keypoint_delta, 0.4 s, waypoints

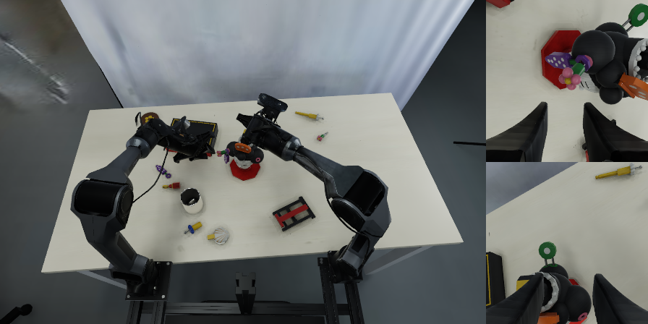R 60 672 538, 12 76 64, 89 21 -41, 37. L -126 765 509, 55 80 23, 78 -59 20, 26. Camera 934, -1 85 53, 100 1 0

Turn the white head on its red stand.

R602479453482501495456521483 L560466519466531495444513520
